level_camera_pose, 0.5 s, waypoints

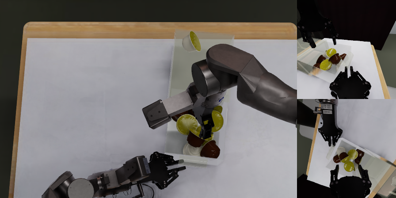R 116 1088 275, -5 99 -11, -35 9 93, 68. L 79 1160 177, 93 26 25, 26 0 -96, 9. Camera 1235, 0 96 29, 100 0 0
R529772319495599489465509593068 L520790294593526525526500404009

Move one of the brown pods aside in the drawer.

R530773315495599486463511592068 L520790294593526525526500403000
